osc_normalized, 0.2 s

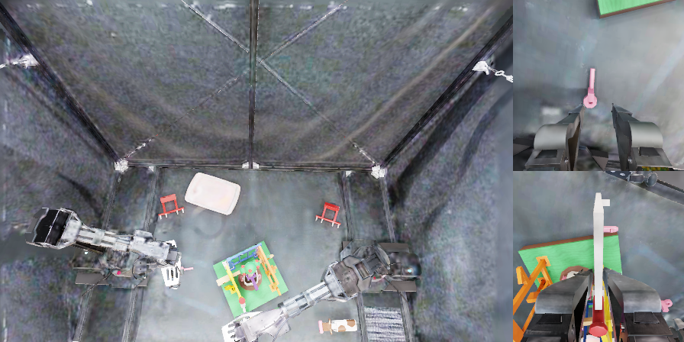R -202 0 182, 8 3 -100, -30 95 0, 8. L -37 256 89, -6 -2 -100, -97 -25 6, 32. Camera -197 -1 1249, 44 -2 -90, 2 -100 3

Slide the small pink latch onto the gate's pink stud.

[0.000, 0.000, 0.000, 0.000, 0.000, 0.000, 1.00, 0.017, 0.003, -0.041, 0.005, -0.021, -0.039, 0.03]
